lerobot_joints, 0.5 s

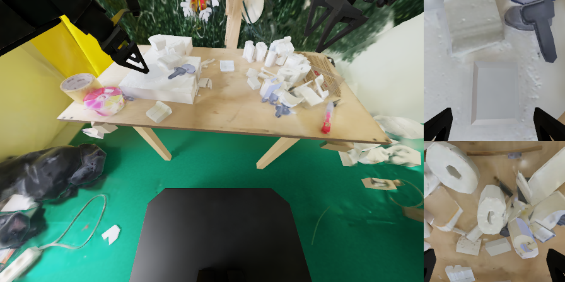R joints -117 37 123 -65 71 -63 -75, 618 -250 138, 1 11 -99, -99 10 1, 99. L joints 86 -55 -79 89 91 -21 -74, 608 247 81, 24 -35 -90, -82 -57 1, 73. Torso joints 300. Base. Camera 220 26 277, 50 0 -87, 0 -100 0
{"right_j1.pos": -117.3, "right_j2.pos": 37.0, "right_j3.pos": 122.9, "right_j4.pos": -65.1, "right_j5.pos": 71.3, "right_j6.pos": -62.9, "right_j7.pos": -75.2, "right_grip.pos": 99, "left_j1.pos": 86.3, "left_j2.pos": -54.7, "left_j3.pos": -78.6, "left_j4.pos": 89.0, "left_j5.pos": 91.5, "left_j6.pos": -20.8, "left_j7.pos": -74.0, "left_grip.pos": 73, "t1.pos": 300.0, "forward.pos": 0.0, "left.pos": 0.0, "turn_left.pos": 0.0}

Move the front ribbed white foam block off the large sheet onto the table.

{"right_j1.pos": -117.3, "right_j2.pos": 37.0, "right_j3.pos": 122.9, "right_j4.pos": -65.1, "right_j5.pos": 71.3, "right_j6.pos": -62.9, "right_j7.pos": -75.2, "right_grip.pos": 99, "left_j1.pos": 86.9, "left_j2.pos": -55.0, "left_j3.pos": -82.9, "left_j4.pos": 89.1, "left_j5.pos": 90.9, "left_j6.pos": -21.0, "left_j7.pos": -70.5, "left_grip.pos": 74, "t1.pos": 300.0, "forward.pos": -0.1, "left.pos": 0.0, "turn_left.pos": 0.0}
